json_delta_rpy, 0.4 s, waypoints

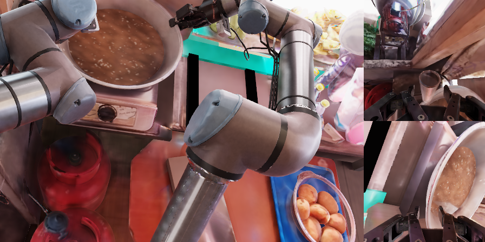R 767 -67 306, -6 63 -77, -50 65 57, 43. L 524 250 341, 35 36 -87, 92 6 39, 66. Camera -3 -1 1065, 49 -17 -85, 19 -93 30

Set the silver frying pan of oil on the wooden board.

{"right": {"position": {"x": -2.3, "y": 13.3, "z": -16.2}, "rotation": {"roll": 0.0, "pitch": 0.1, "yaw": 0.0}, "grip": 0.50}, "left": {"position": {"x": 8.4, "y": 8.3, "z": -20.6}, "rotation": {"roll": 0.0, "pitch": 0.1, "yaw": 0.1}}}
